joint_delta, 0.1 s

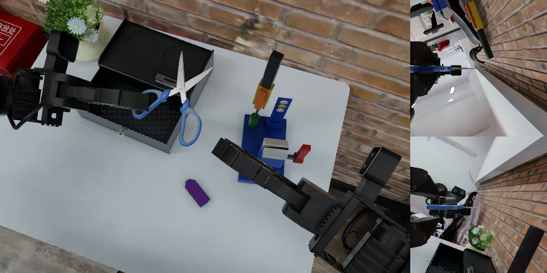R joints -45 -66 70 -133 -125 4 10, 355 55 270, 23 97 -1, 40 -11 -91, 33. L joints -3 61 0 -95 102 62 -56, 384 211 263, 14 -97 18, -39 11 91, 9. Camera 174 15 771, 35 14 -93, 38 -93 0

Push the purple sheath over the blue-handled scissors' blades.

R504501501499503497502501 L500500500500500500500491
